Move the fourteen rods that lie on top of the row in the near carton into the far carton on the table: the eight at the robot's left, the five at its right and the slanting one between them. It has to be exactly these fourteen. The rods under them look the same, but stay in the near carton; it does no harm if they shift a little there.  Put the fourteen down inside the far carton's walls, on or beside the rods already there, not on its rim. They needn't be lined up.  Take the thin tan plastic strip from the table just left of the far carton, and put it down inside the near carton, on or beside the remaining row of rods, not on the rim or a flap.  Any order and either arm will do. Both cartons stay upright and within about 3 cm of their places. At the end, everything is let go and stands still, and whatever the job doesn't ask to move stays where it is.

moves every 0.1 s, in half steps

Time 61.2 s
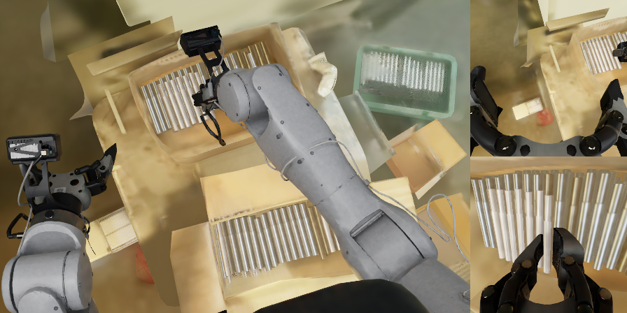C580 R484783330463590524589528536011e555721253 L435734295493556583599498511121e455732173

R497494503
R498494502
R498494502
R497494503
R498494502
R498494502
R498494502
R498496502
R498496502
R500496502
R500496502
R500496502
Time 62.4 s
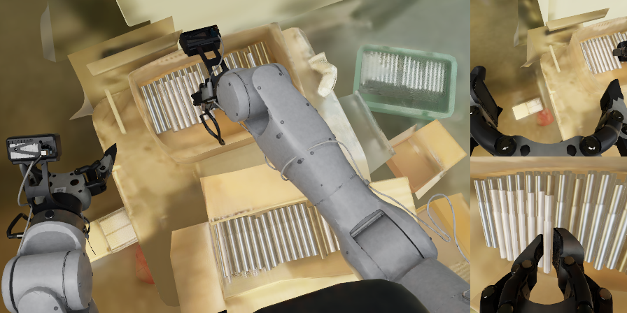C580 R484782330462589524589528536011e555721253 L435734295493556583599498511121e455732173

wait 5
R500500502500500500514
R500500500500500500506
hold
hold
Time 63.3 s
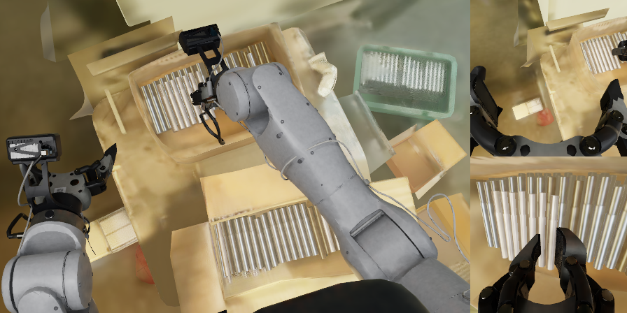C580 R484782330462589524589528536017e555721253 L435734295493556583599498511121e455732173

hold
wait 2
R501482496
R502460490
R509430469
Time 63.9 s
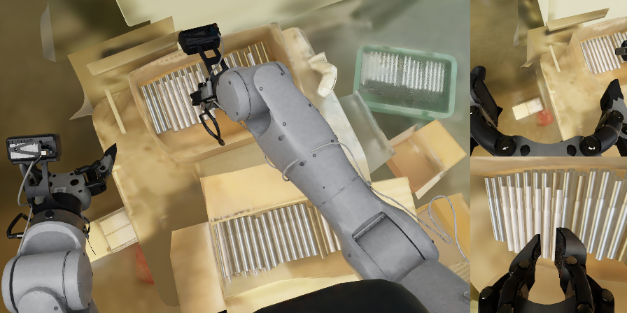C580 R484776327462590523589528535017e557722251 L435734295493556583599498511121e455732173

R516412448500502502500
R520434414499504506500
R527466391499506506500
R532498372495506505500e569548423
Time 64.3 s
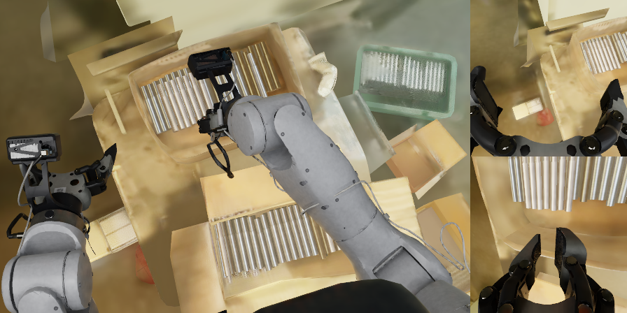C580 R488765310460589523589532531017e565730240 L435734295493556583599498511121e455732173

R532504372494506507500e575540425
R534510370495506505500
R534508370495506505500
R530508367494504507500
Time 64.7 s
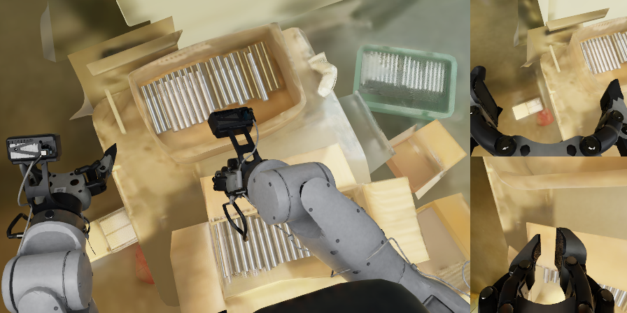C580 R494765284457587522589538525017e577736223 L435734295493556583599498511121e455732173

R532508370494506507500
R523528372492506506500
R516546376493504505500
R500572402493502503500
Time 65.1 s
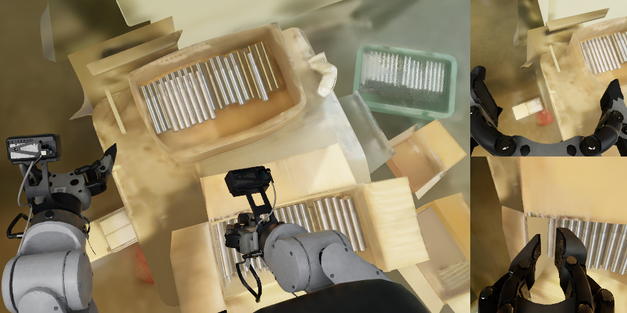C580 R498771262454586522588542520017e586736202 L435734295493556583599498511121e455732173

R487588429e492480410
R487574458e477486437
R488552473
R494522492
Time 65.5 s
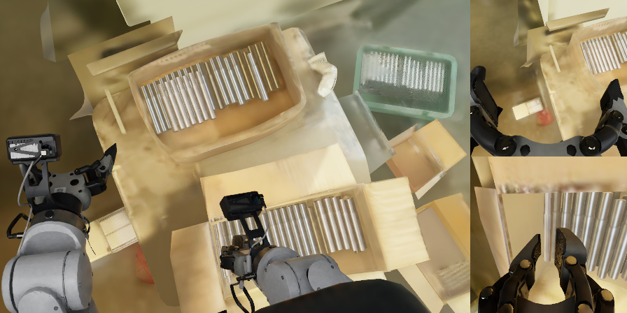C580 R496784254454586521588543520017e585733191 L435734295493556583599498511121e455732173

R499508496
hold
hold
R493506503
R487514505
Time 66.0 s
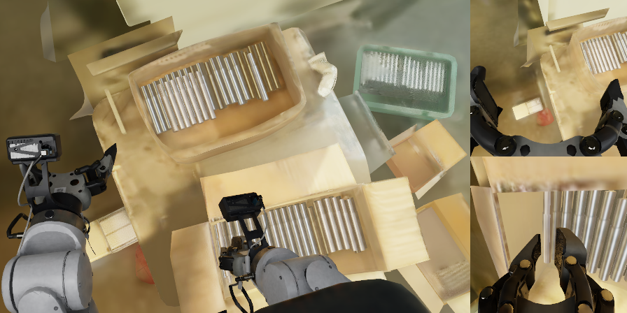C580 R495785254454586520588543520017e584733191 L435734295493556583599498511121e455732173

R488514506
R492510506
R495506505
R498504502
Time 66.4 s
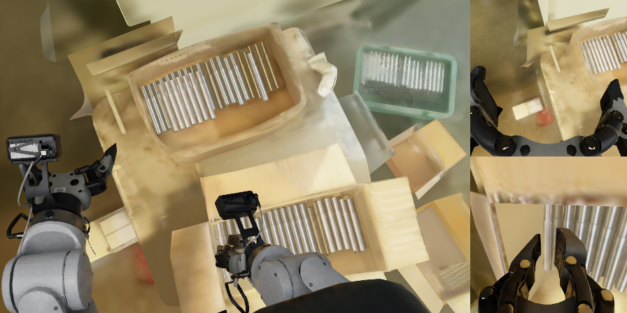C580 R494787255454586520588543520017e583734192 L435734295493556583599498511121e455732173

R500504500500498500484
R500502500500498500484
R500502500500500500491
R500502500500500500491
R500502500500500498491
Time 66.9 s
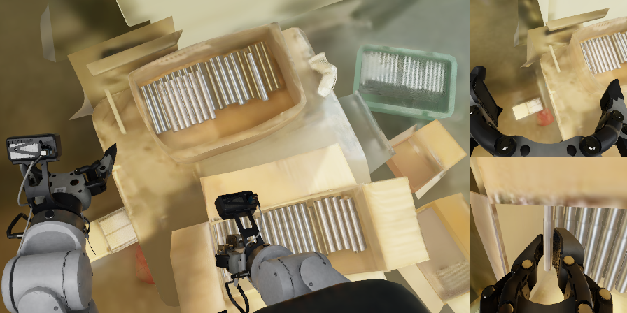C580 R493787255453586520588543520011e583734192 L435734295493556583599498511121e455732173

hold
hold
hold
hold
R506482499
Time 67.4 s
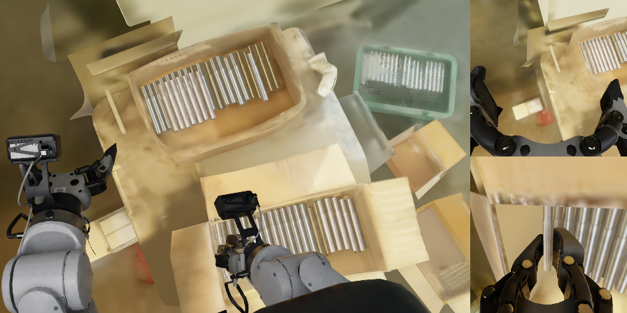C580 R494787255454587520588542520011e583734192 L435734295493556583599498511121e455732173

R511464498502500500491
R520420503508502500491
R529392498509504498491
R518394539508500500491e481506518
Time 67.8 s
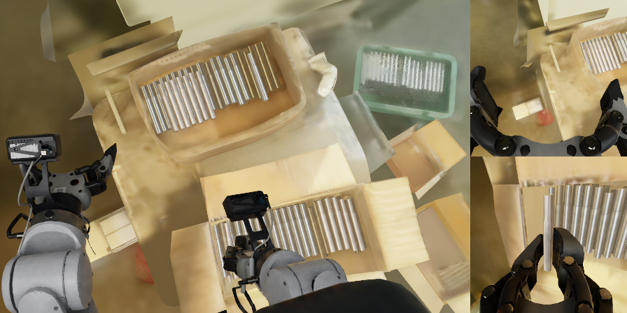C580 R498772255456587523590540521011e584734194 L435734295493556583599498511121e455732173

R507414577507496497491e450516548
R491448621505496497491
R476474640505494497490
R478492649503494495490
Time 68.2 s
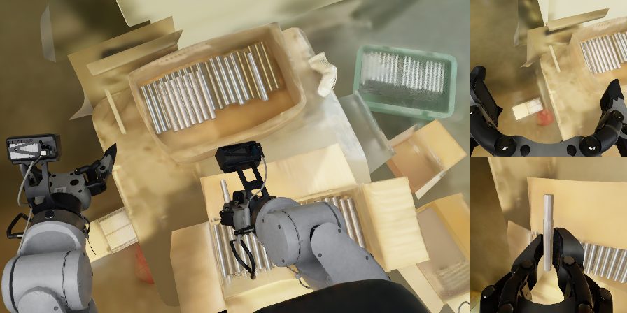C580 R495764276457588521589537525011e574736212 L435734295493556583599498511121e455732173

R479492647503494495491
R489496655507494489491
R482494648504494491491
R477492645503492495491
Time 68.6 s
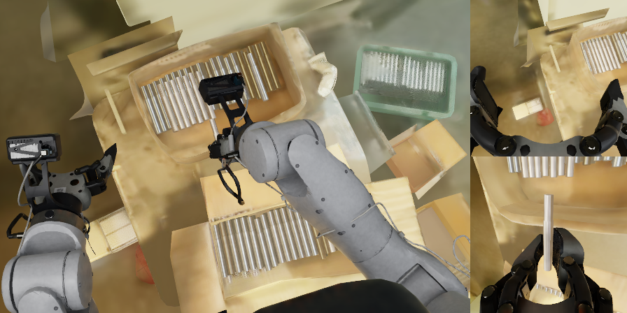C580 R492764304461590521590531531011e569731239 L435734295493556583599498511121e455732173

R476492642503492495491e461438614
R479520628501494494490e465436601
R485548620502494492490
R492572570
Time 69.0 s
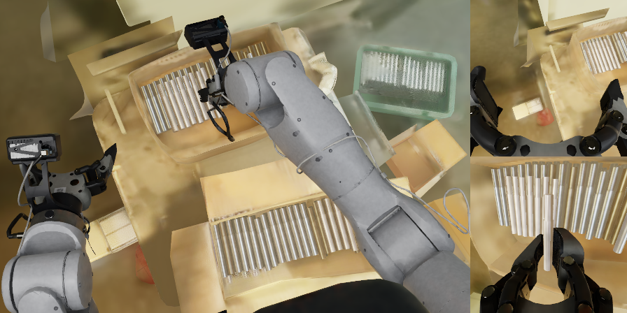C580 R488771329464591520589527536011e561720256 L435734295493556583599498511121e455732173

R493578529496500499490
R495564505
R497540503
R495514503
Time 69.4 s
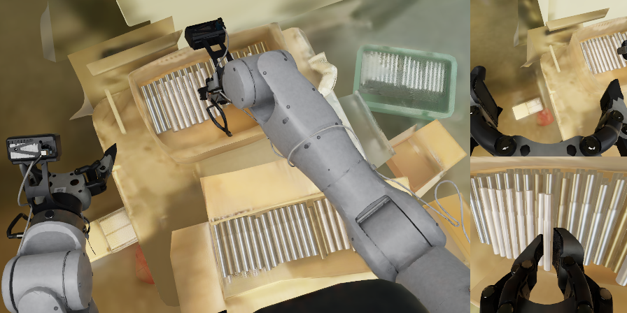C580 R487783331464592518589527536011e557718258 L435734295493556583599498511121e455732173

hold
R498496502
R498496502
R498496502
R498496502
R498496502
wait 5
R500500500500500500514
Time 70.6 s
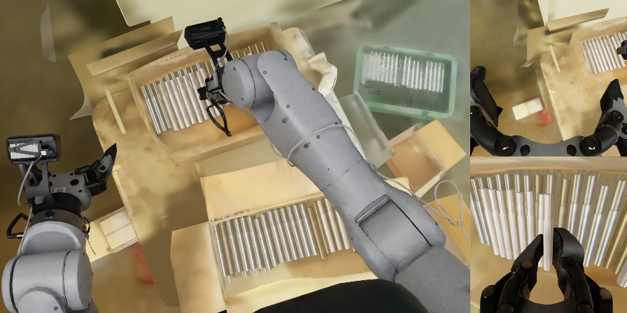C580 R487782331464591518589528536011e557717258 L435734295493556583599498511121e455732173

R500500500498500500506
hold
hold
R502504498
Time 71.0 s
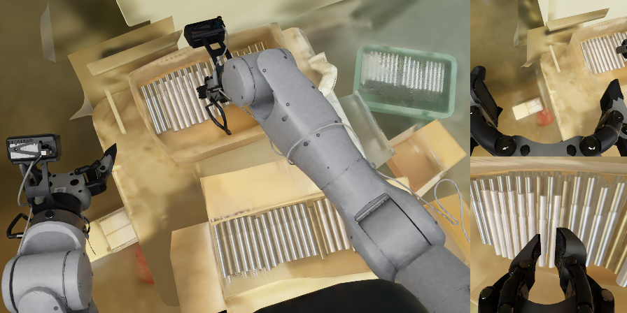C580 R487782331464591518589528536017e557717258 L435734295493556583599498511121e455732173

R502504498
hold
R501486494502502500500
R502468490504502501500
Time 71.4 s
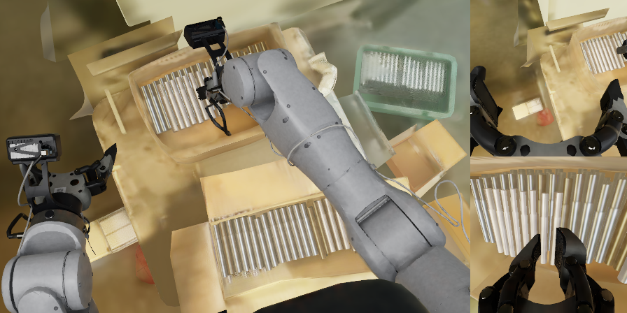C580 R487780331463591518589529535017e558718258 L435734295493556583599498511121e455732173

R507438485508502502500
R510420482510502502500
R507434487510502502500
R506458491506502501500
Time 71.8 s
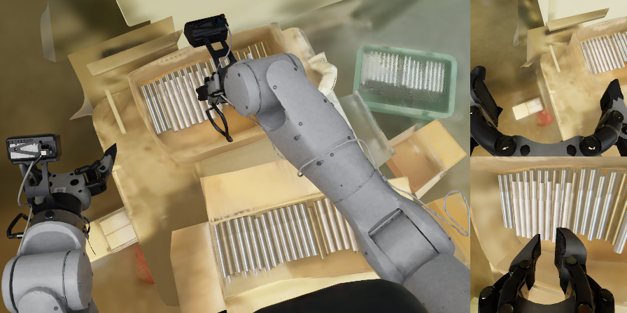C580 R487766327462590523589528535017e562722255 L435734295493556583599498511121e455732173

R508484494
R504496499e513500505
R506504501e511500505
R505502503
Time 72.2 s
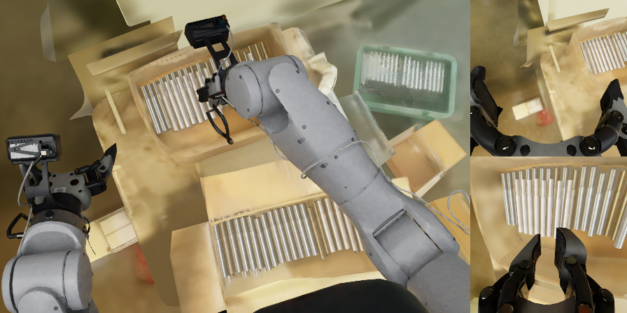C580 R488765327462589524589529535017e564722255 L435734295493556583599498511121e455732173

R505502503
R503502503
R503502503
R503502503
R504502501
R504502501
R504502501
R504502501
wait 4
Re523492518
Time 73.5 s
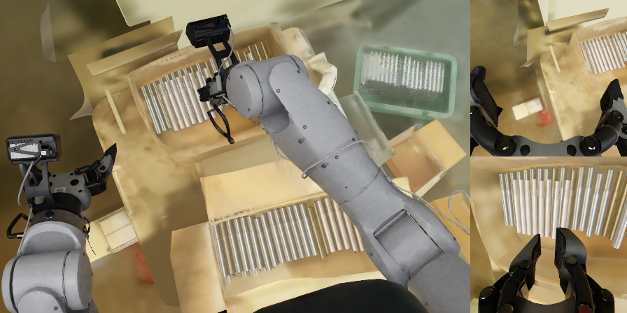C580 R488765327462589524589529535017e565721256 L435734295493556583599498511121e455732173

Re543482537
R507500506e551472547
R508500508e548464548
R508500508e545460547
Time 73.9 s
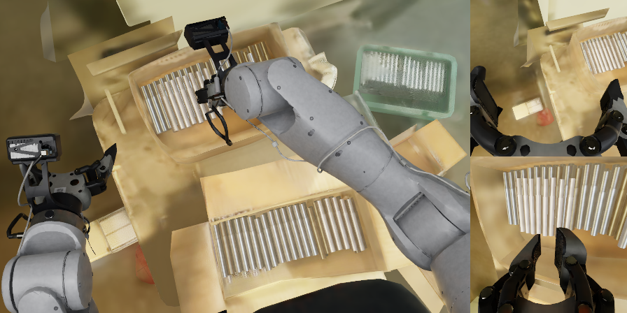C580 R487765326461589523589530535017e573716264 L435734295493556583599498511121e455732173

R510500509e541454546
R510500509e537448545
R510498509e531444544
R510498510e525440543
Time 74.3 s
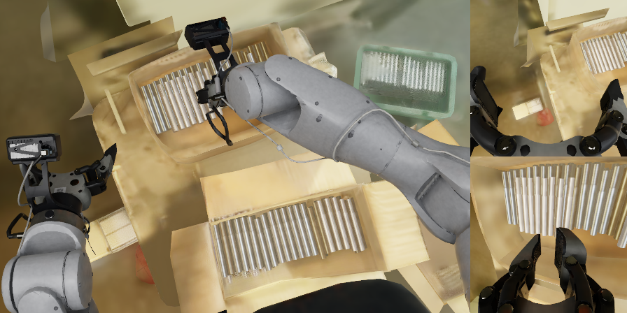C580 R487765326461589523589530535017e579706273 L435734295493556583599498511121e455732173

R508498510e518438539
R508498510e512434536
R508498510e506432534
R508496510e501430531
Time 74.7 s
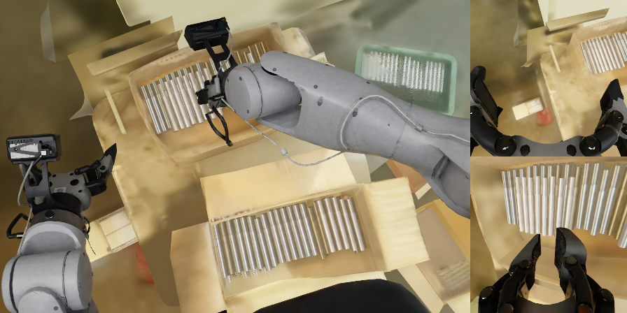C580 R487766326461589523589530534017e581693280 L435734295493556583599498511121e455732173

R508496510e496428528
R506496510e490426524
R504496509e483428519
R501494506e476428515
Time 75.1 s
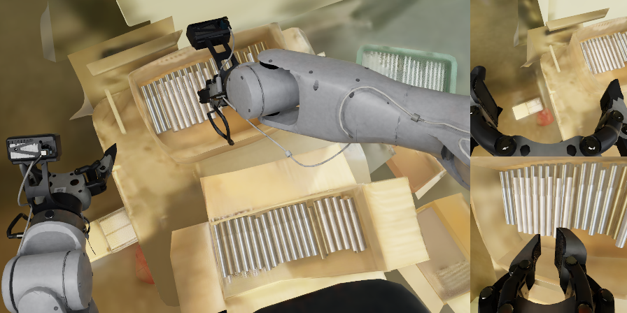C580 R488766326462589523589529534017e579679284 L435734295493556583599498511121e455732173

R503494507e471428512
R503494507e466430506
R501496506e461434501
R499496504e455436498
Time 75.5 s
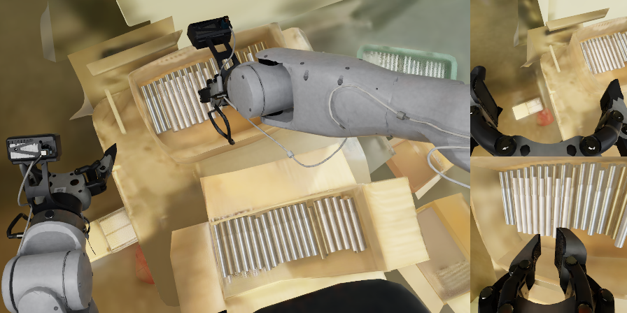C580 R488766326462589523589530534017e572666285 L435734295493556583599498511121e455732173

R499496504e450440493
R501494506e447442488
R499496504e444448483
R501496504505498497500e452460485
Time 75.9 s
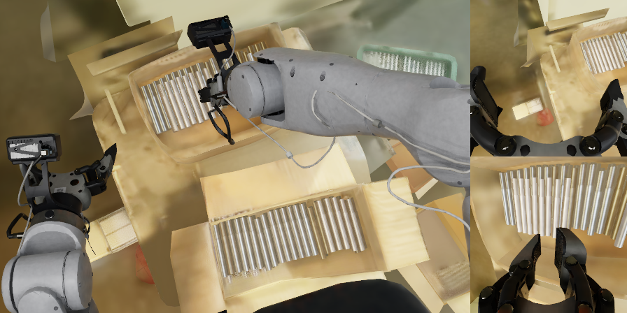C580 R488766327462589524589529534017e563656283 L435734295493556583599498511121e455732173

R499496504
hold
hold
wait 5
R514500483501500494500
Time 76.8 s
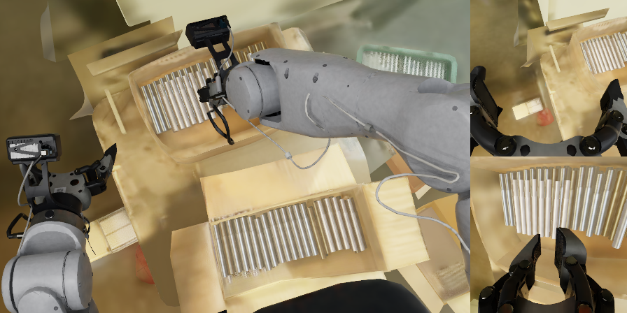C580 R489765327463590525590527535017e561653282 L435734295493556583599498511121e455732173

R529502464505500489500
R554504426507502479500
R576504401511504470500
R582502385510502465500
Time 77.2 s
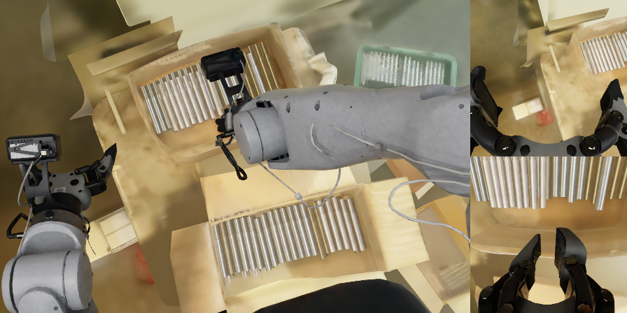C580 R501766313480592533594509533017e561646281 L435734295493556583599498511121e455732173

R581500381510502467500
R578502383510502467500
R581504381508502465500
R578502383508500465500
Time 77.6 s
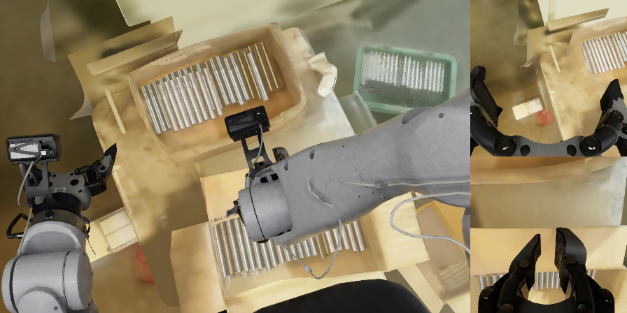C580 R518766291505591541594483528017e556643278 L435734295493556583599498511121e455732173

R579504381508500465500e420492463
R579520387507500469500e409512461
R581534398509496469500
R573566424505498479500
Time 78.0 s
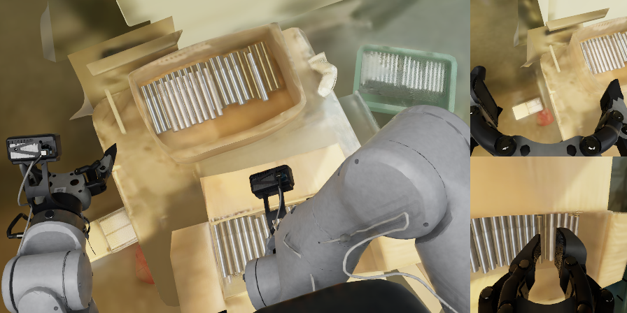C580 R534771270524586546589462524017e542647272 L435734295493556583599498511121e455732173

R557590447501496488500e477610509
R541574473499498494500e513600525
R530556478
R514528491
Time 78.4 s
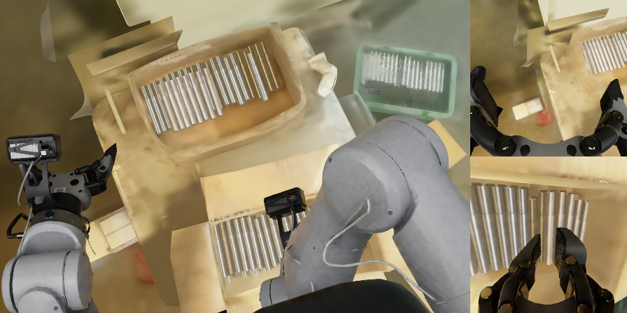C580 R541783265527584547587458525017e540662274 L435734295493556583599498511121e455732173

R505510497e511516507
Re509508506
hold
hold
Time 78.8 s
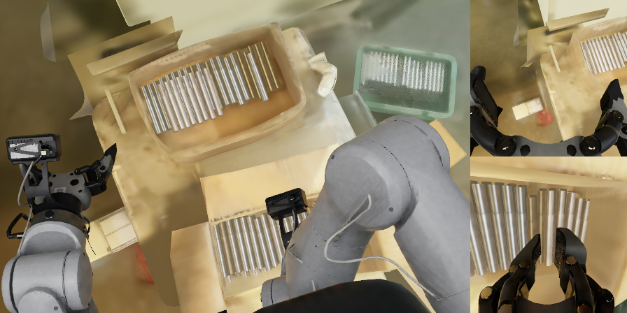C580 R542784265527584546587458525017e541664275 L435734295493556583599498511121e455732173

hold
R502506502
R505512507
R506512508
R505510505e522520513
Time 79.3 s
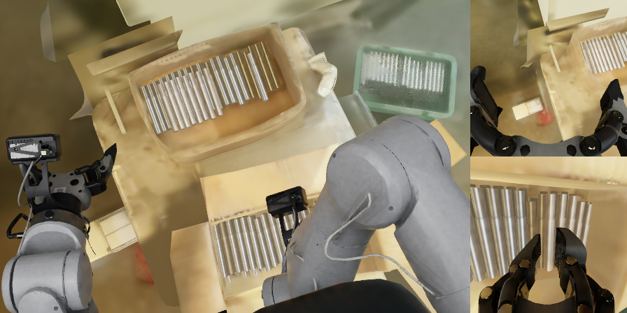C580 R542786266526584547587458526017e542665275 L435734295493556583599498511121e455732173

R503506503e524520514
R504506499
R502502498500502500484
R500502500500500498484
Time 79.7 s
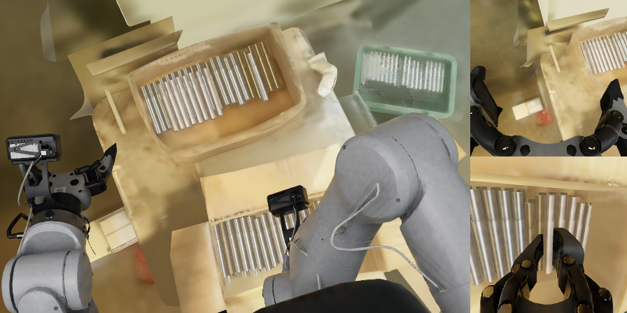C580 R543786266527584547587458525011e545667277 L435734295493556583599498511121e455732173

R500500500500500500490
R500500500500500500490
R500500500500500500490
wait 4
R495480495498502502490
R492462492
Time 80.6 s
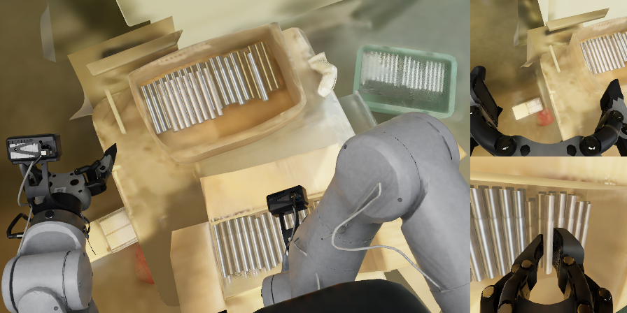C580 R542784266527585546588459525011e546665277 L435734295493556583599498511121e455732173

R480420487493502503490
R475388484491502504490
R454396529493500511490
R443420571495498513490
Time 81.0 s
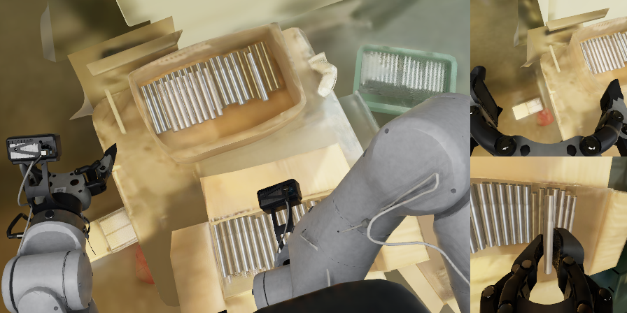C580 R536766267524588540588463529011e551649278 L435734295493556583599498511121e455732173

R440456611499500514490e545436500
R439484630501500513490e524458495
R445492643506498510491
R446496635504498511490
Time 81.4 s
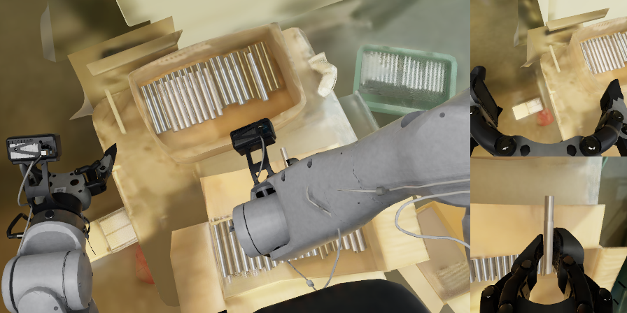C580 R523763291515590540590471532011e557642278 L435734295493556583599498511121e455732173

R447500632503498513490e482488490
R447500632503498513490e457488480
R445494639506496510490
R443496639504496509491
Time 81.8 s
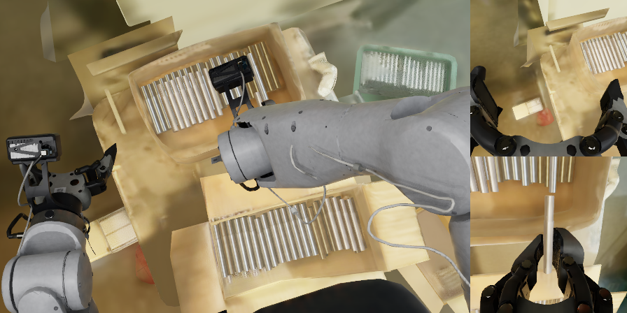C580 R511763317506591540592479534011e553644277 L435734295493556583599498511121e455732173

R449524626502496509491
R453550614502498509491
R472578567
R487592530498500500491
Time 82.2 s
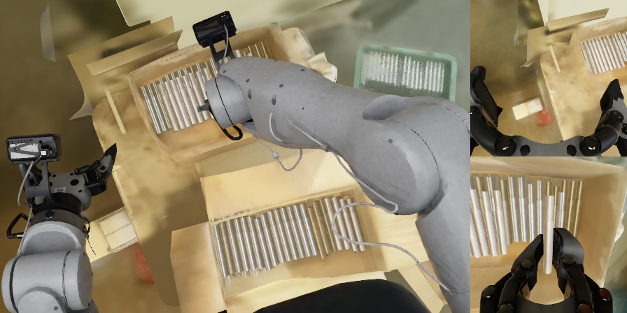C580 R504773337501591541592483535011e547659278 L435734295493556583599498511121e455732173

R495578503
R497552503
R498524502e506528501
R500508500e507512504
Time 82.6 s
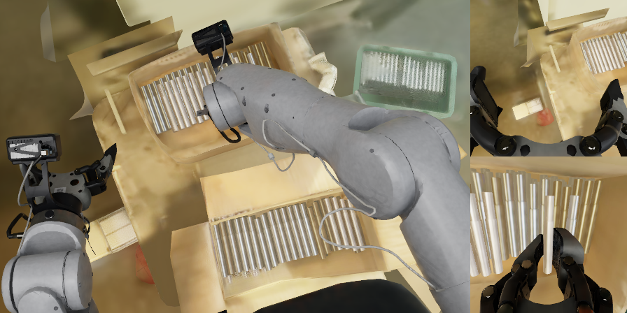C580 R503782337502592540592482536011e546669277 L435734295493556583599498511121e455732173

hold
hold
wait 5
R500500500500500500514
R500500500500500500506
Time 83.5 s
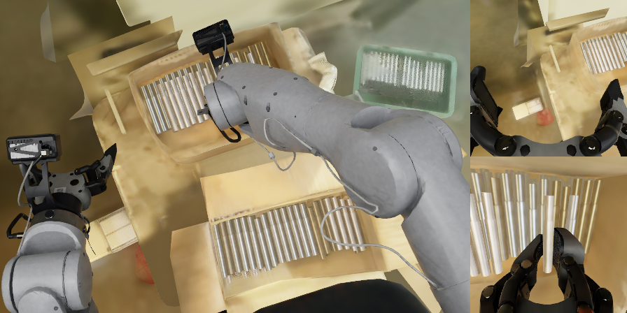C580 R503782337502592540592483535015e546669278 L435734295493556583599498511121e455732173

hold
hold
hold
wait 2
R501478494
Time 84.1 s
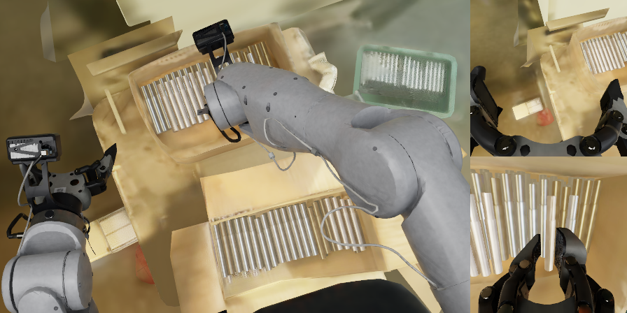C580 R503782337502592540592483535017e547667278 L435734295493556583599498511121e455732173

R503456488
R514426464
R526410440501502496500
R543434409502502490500
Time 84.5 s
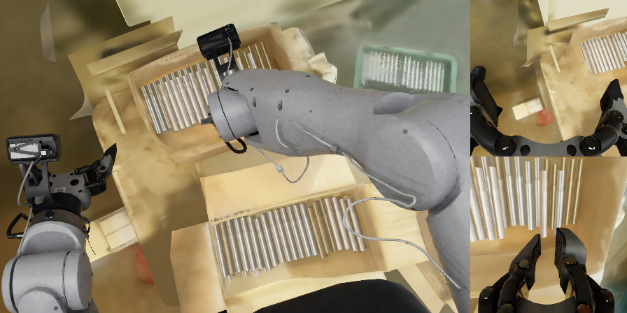C580 R507768328504591541592480534017e551653279 L435734295493556583599498511121e455732173

R552466391505502489500
R560494372501502488500
R560500374501504488500
R562504373501504486500e483472484
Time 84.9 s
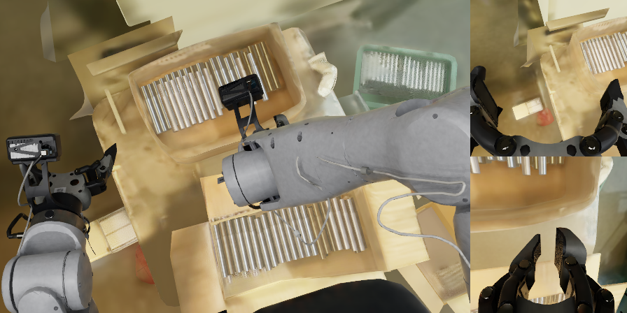C580 R519766305514589543592472529017e555645279 L435734295493556583599498511121e455732173

R562504373501502486500e459470472
R563500379506498485500
R563502377504500484500
R565522379501500486500e440516474
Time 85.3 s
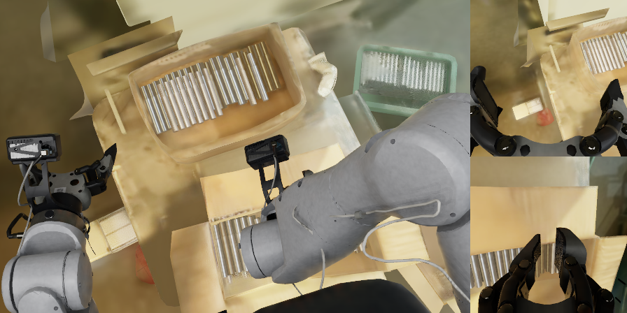C580 R532766281523586546590463524017e548644274 L435734295493556583599498511121e455732173

R565540388501500488500e439542480
R563566420500498490500
R554588445497498493500
R540574470e510594521
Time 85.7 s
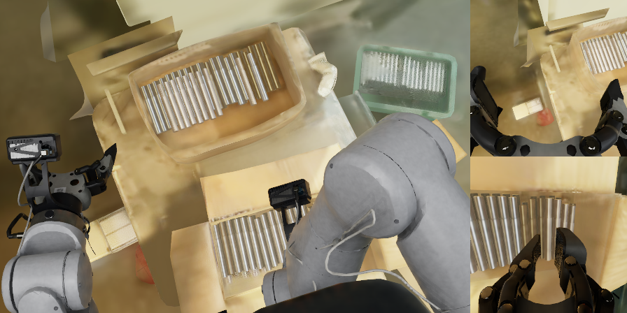C580 R543779267527584547588459524017e540655273 L435734295493556583599498511121e455732173

R524552483e529576527
R514530491
R507510495
hold
